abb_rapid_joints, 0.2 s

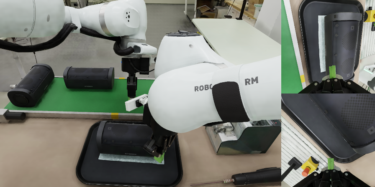R joints 22 -18 28 -142 21 123 -7, 253 -60 106, -13 8 -99, 71 -69 -14, 0. L joints -25 27 -10 -79 -11 85 58, 446 24 141, -48 2 -88, -88 -1 48, 0. Camera -51 -4 576, 79 -1 -62, 0 -100 1
T_ROB_R: MoveAbsJ [21.6,-18.0,27.7,-141.6,20.6,123.5,-7.3], vmax, fine, tool0;
T_ROB_R: g_MoveTo 0.0;
T_ROB_L: MoveAbsJ [-25.4,26.8,-9.6,-78.5,-10.5,84.5,58.0], vmax, fine, tool0;
T_ROB_L: g_MoveTo 0.0;

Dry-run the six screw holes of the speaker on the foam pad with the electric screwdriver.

T_ROB_R: MoveAbsJ [21.3,-16.2,22.5,-139.8,22.6,114.8,-16.9], vmax, fine, tool0;
T_ROB_R: g_MoveTo 40.0;
T_ROB_L: MoveAbsJ [-23.0,18.8,-9.8,-90.1,-14.2,92.5,62.2], vmax, fine, tool0;
T_ROB_L: g_MoveTo 30.4;
